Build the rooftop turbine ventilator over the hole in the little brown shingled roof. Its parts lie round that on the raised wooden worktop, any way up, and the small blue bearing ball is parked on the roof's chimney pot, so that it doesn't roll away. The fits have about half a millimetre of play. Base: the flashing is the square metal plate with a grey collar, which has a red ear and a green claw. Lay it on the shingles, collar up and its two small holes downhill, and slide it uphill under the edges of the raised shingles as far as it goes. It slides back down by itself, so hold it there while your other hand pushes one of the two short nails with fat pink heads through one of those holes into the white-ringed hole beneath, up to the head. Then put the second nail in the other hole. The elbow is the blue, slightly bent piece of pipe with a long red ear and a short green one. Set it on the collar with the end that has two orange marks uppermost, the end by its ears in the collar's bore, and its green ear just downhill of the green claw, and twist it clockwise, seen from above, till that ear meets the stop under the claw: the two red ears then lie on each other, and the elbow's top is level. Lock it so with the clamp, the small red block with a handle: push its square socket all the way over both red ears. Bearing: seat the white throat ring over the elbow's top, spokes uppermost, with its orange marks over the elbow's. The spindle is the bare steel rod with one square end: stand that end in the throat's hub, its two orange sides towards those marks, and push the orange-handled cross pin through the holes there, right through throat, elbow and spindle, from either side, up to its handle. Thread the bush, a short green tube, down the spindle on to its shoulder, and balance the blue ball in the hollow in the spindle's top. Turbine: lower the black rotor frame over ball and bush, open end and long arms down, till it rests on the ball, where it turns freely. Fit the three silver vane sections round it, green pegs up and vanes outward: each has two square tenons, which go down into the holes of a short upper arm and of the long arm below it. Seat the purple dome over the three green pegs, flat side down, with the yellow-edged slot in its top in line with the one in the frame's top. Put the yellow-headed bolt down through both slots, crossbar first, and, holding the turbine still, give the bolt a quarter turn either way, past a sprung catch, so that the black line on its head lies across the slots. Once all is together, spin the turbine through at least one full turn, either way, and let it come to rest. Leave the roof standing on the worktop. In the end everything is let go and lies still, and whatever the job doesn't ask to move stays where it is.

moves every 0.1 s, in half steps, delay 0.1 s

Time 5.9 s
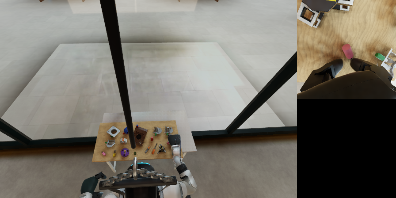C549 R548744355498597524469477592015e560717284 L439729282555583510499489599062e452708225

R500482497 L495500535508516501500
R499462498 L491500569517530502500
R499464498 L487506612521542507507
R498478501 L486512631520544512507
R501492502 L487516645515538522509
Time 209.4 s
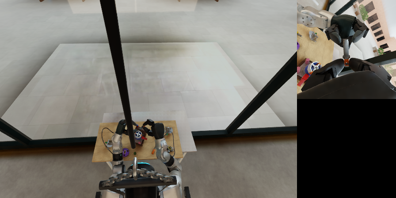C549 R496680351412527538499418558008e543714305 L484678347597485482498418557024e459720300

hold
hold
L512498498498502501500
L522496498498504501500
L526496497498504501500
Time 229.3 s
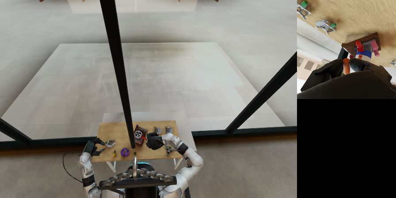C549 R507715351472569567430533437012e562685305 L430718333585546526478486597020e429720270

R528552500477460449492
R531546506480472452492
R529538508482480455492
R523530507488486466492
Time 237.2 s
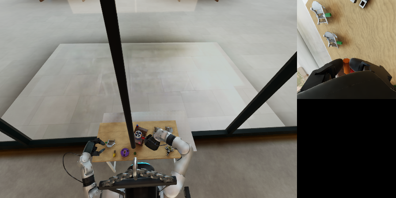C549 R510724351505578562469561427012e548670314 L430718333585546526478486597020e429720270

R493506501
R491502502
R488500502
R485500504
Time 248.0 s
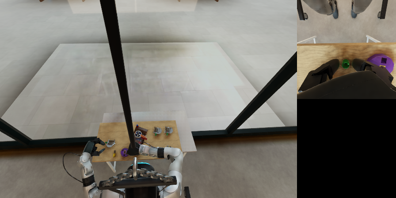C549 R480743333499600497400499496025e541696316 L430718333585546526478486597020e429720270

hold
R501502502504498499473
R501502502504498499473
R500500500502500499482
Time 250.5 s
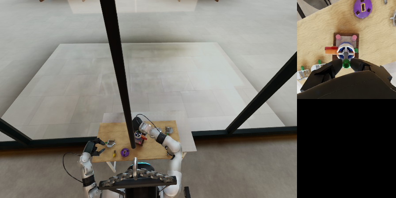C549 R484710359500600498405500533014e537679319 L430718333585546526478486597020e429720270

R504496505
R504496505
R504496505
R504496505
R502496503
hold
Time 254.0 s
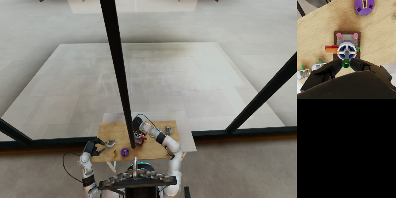C549 R485711360502600499406502533014e536679319 L430718333585546526478486597020e429720270

R502498499
hold
hold
hold
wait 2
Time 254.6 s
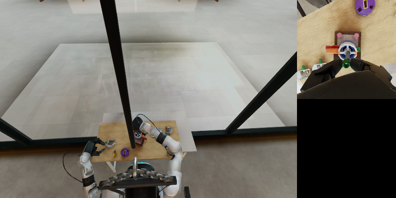C549 R485711360502600499406502533014e537679319 L430718333585546526478486597020e429720270

R498500501
R498504501
R498506501
R497508500
R497506500
R497506500
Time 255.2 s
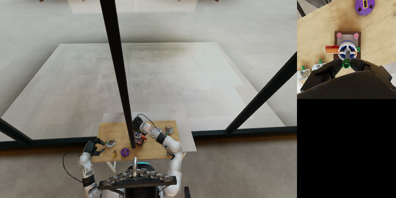C549 R485711360501600499406501534014e537679319 L430718333585546526478486597020e429720270

R499506498
R499506498
R499506498
R499506498
R499506498
R500506500
R502506499
R500498500
R499490498
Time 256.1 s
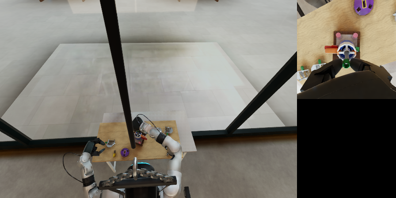C549 R485711360501600499406501534014e536679319 L430718333585546526478486597020e429720270

R499492496
R495492491
R495492494
R498492497
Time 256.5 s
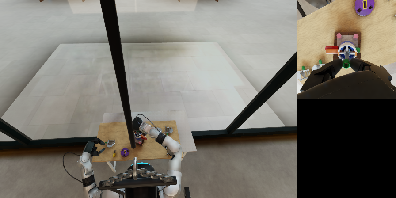C549 R485711360502600499406502533014e536679319 L430718333585546526478486597020e429720270

R500492503
R500492503
R500492503
R498492501
R498492501
R498494501
R500494500
R500496500
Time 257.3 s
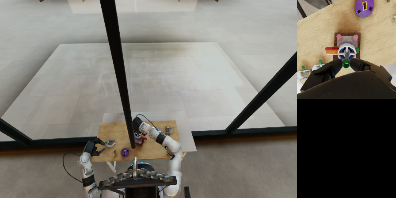C549 R484711359502600499406502533014e536679319 L430718333585546526478486597020e429720270

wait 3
R500504500
R500506500
R500510500
R500514500
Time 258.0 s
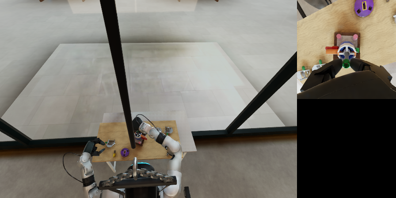C549 R484711359501600499406502534014e536679319 L430718333585546526478486597020e429720270

R500514500
R500512500
R500510500
R500510500
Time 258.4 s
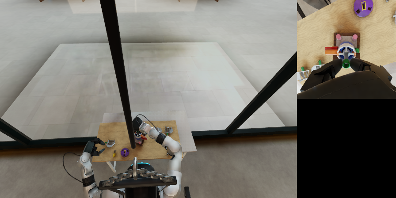C549 R484711359501600499406501534014e536679319 L430718333585546526478486597020e429720270

R502508499
R502510499
R502508499
R503506500
R502506499
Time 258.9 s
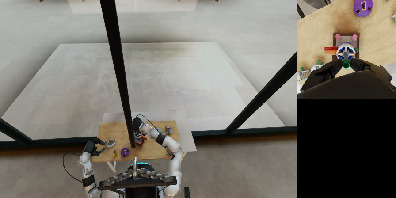C549 R484711360501600499406501533014e536680319 L430718333585546526478486597020e429720270

R502506499
R502506499
R500498500
R500490500
R501490502
R501492504
R499492506
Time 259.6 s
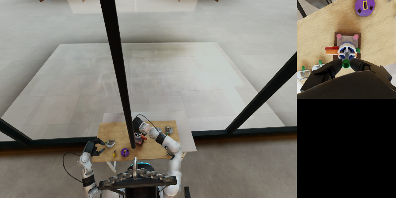C549 R485712360503600499406503533014e536679319 L430718333585546526478486597020e429720270

R498490504
R497488502
R497488502
R497488502
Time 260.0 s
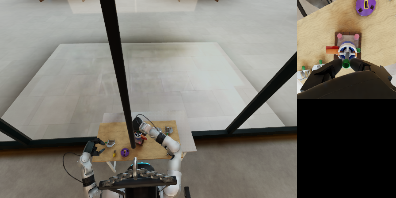C549 R485712360503600498406503533014e536679319 L430718333585546526478486597020e429720270

R497488502
R497490502
R496492501
R498494501
R498494501
hold
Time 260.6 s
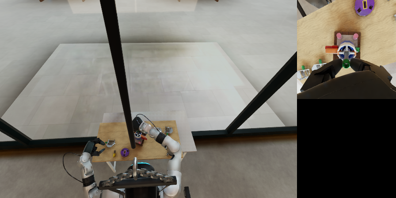C549 R485711360502600499406502533014e536679319 L430718333585546526478486597020e429720270

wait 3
R499504498
R500508500
R499512498
R500516500
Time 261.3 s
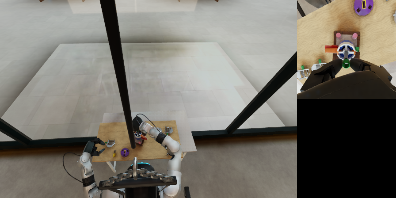C549 R484711360501600499406501533014e536679319 L430718333585546526478486597020e429720270

R502514499
R500512497
R500510497
R502510499
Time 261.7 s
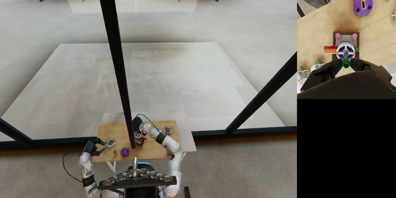C549 R484711360500600499406501534014e536680319 L430718333585546526478486597021e429720270

R502508499
R502508499
R502508499
R502508499
R502508499
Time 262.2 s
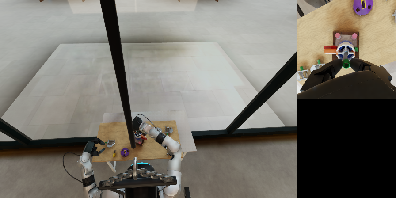C549 R484711360500600500406501534014e536680319 L430718333585546526478486597021e429720270

R502506499
R502498499
R500490500
R503492498
R505494493
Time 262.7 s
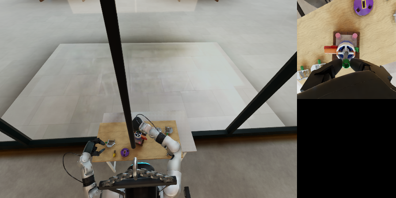C549 R484711360501600499406502533014e536679319 L430718333585546526478486597021e429720270

R506494495
R503494498
R501494502
R501494502
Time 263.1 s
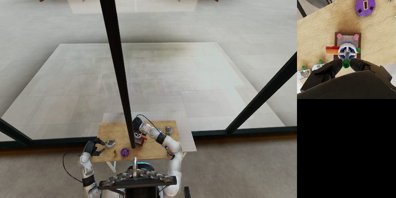C549 R485711359502600499406502533014e537679319 L430718333585546526478486597021e429720270

R501494502
R501494502
R501494502
R501494502
R500494500
R498496501
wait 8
R500502500
R500506500
R500510500
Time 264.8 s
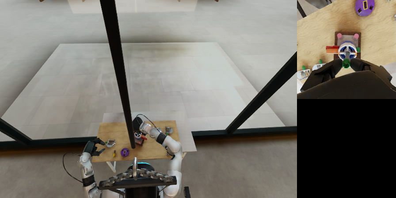C549 R485711360501600499406502533014e537679319 L430718333585546526478486597021e429720270

R502512499
R502512499
R504510499
R503510500
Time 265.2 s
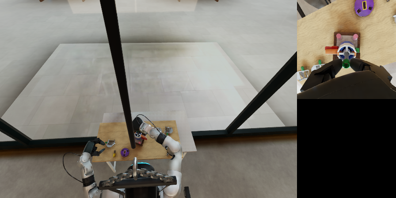C549 R485711360501600499406501533014e537680319 L430718333585546526478486597021e429720270

R503510498
R504508499
R503506500
R504504502
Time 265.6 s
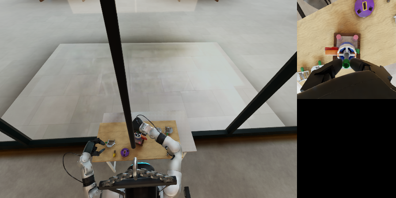C549 R485712359501600499406501533014e537680319 L430718333585546526478486597021e429720270

R504502502
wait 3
R501506502
R500512500
R500512500
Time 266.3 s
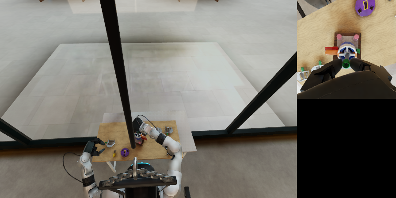C549 R485713360501600499406502533014e537680319 L430718333585546526478486597021e429720270

R499514498
R496514498
R496512498
R498514497
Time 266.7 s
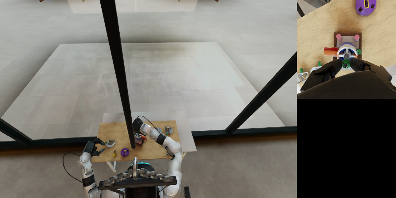C549 R485715360501600499406501534014e537681319 L430718333585546526478486597021e429720270

R498516497
R498514497
R499514498
R498516497
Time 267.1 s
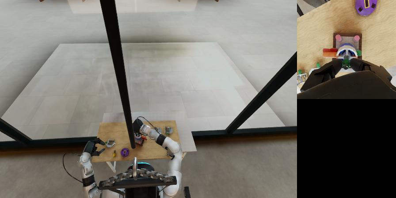C549 R485717360501600499406501534014e537682319 L430718333585546526478486597021e429720270

R498516497
R498516497
R499518498
R499514498
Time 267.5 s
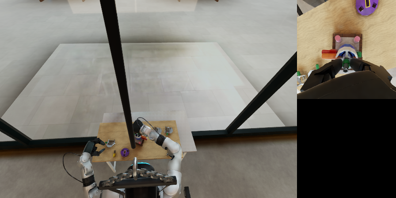C549 R485719359501600499406501534014e537683319 L430718333585546526478486597021e429720270

R498508497
R499506498
R498506497
R498504497
R498504497
R498504497
R499504498
R500500500
R500500500500500500490
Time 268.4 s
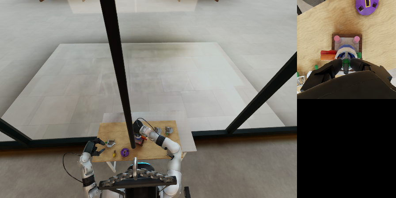C549 R485720360501600500406501534014e537684319 L430718333585546526478486597021e429720270

hold
hold
R500500500500500500521
R500500500500500500521
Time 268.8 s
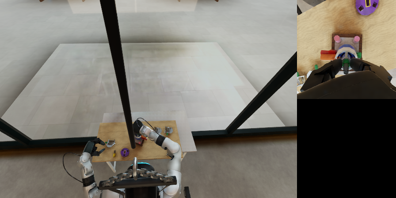C549 R485720360501600500406501534014e536684319 L430718333585546526478486597021e429720270

R500500500500500500517
R498498501501500502511
R498496501501500502508
R498496501501500502506
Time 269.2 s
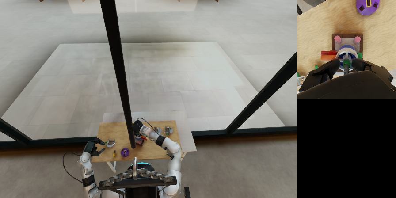C549 R485720360501600499406502534024e537684319 L430718333585546526478486597021e429720270

R498496501501500502506
R498496501501500502505
R500496500500500500505
R500498500500500500505
R500498500500500500505
R500498500500500500505
R500498500500500500505
R500486500
R500474500
R500462500
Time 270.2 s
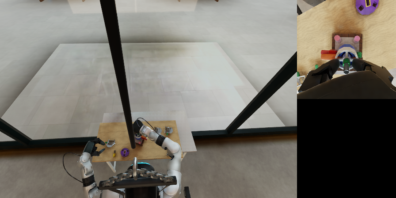C549 R485718360501600500406501534025e536683319 L430718333585546526478486597021e429720270

R502456499
R491454517514500499500
R480454536530500499500
R477468564549506494496
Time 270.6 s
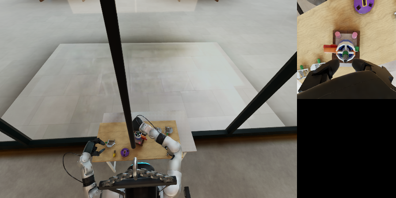C549 R483710362501600508405498533025e534680319 L430718333585546526478486597021e429720270

R480484585561512487500
R495520583557520478500
R511544575549526474500
R521558552533522477500
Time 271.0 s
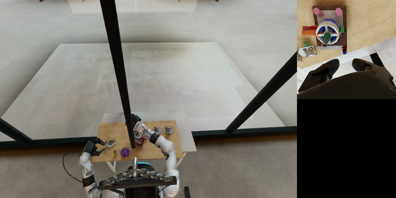C549 R479710373509593535407495537025e527681320 L430718333585546526478486597021e429720270

R522562531518516478500
R519538518509508485500
R514518512505506491500
R509506505503502495500
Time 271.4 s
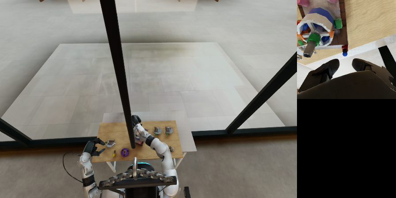C549 R481718378520588543410499544025e521686319 L430718333585546526478486597021e429720270

R506506501
R507506502
R507508502
R504506502
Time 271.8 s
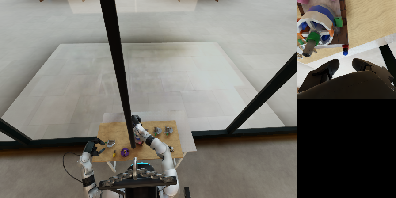C549 R482718378522587544411500545025e521686319 L430718333585546526478486597021e429720270

R503504500
hold
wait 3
R501510502
R501518502
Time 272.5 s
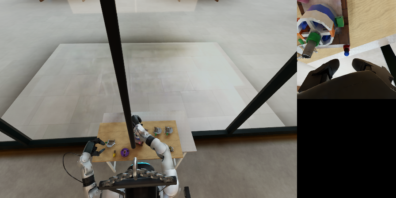C549 R482719379522587544411500545025e520687319 L430718333585546526478486597021e429720270

R500522503
R501516504
R502512503
R501514502
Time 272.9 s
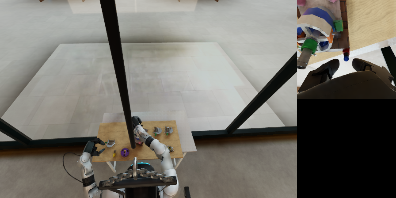C549 R482723379522587544411500545025e519689318 L430718333585546526478486597021e429720270

R499516498
R500518500
R500512500
R498504501
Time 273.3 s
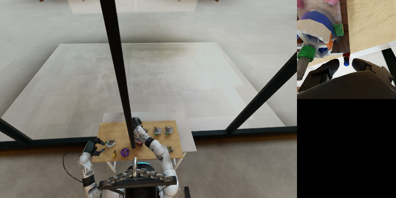C549 R482725379522587544411500545025e519690318 L430718333585546526478486597021e429720270

hold
hold
hold
R500500500501500502476
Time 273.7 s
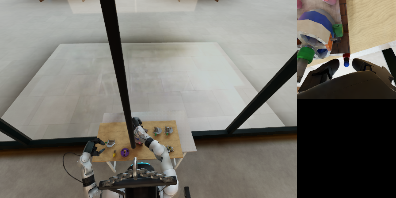C549 R482725379522587544411500545025e518691318 L430718333585546526478486597021e429720270

R500500500501500502476
R499500498501500502485
R500500500500500500494
R500500500500500500494
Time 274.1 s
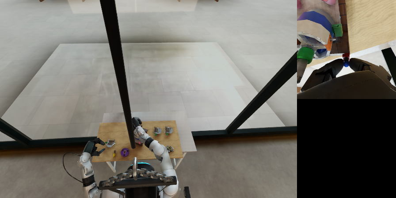C549 R482725379522587544411499545010e519691318 L430718333585546526478486597021e429720270

R503502500500500500494
hold
hold
hold
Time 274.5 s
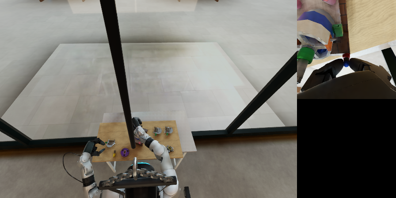C549 R482725379522587544411499545010e519690318 L430718333585546526478486597021e429720270

hold
R500486500
R500474500
R487436480493492498494
R472404461486484498494
R452412420480464501494
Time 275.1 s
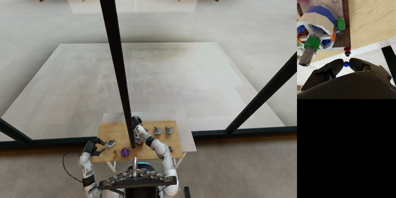C549 R482715378523587544410502543010e523685319 L430718333585546526478486597021e429720270

R435446386476446501494
R468464395490450503494
R493466414505458506494
R526482452513480507494
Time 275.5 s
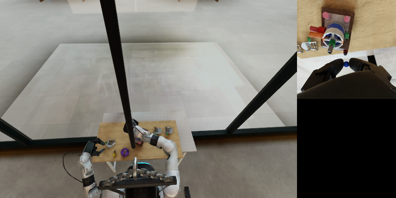C549 R478708362512590542402505518010e532678319 L430718333585546526478486597021e429720270

R544498478516496508494
R532504495511504507494
R518502501507504505494
hold
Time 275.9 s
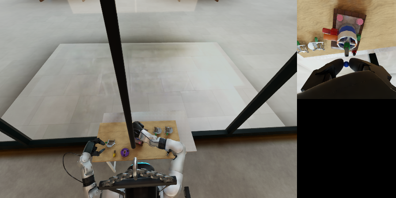C549 R485709360510588547402501518010e541679318 L430718333585546526478486597021e429720270

R498496501e503512500
R498494501e503510500
R496488501
R494486499
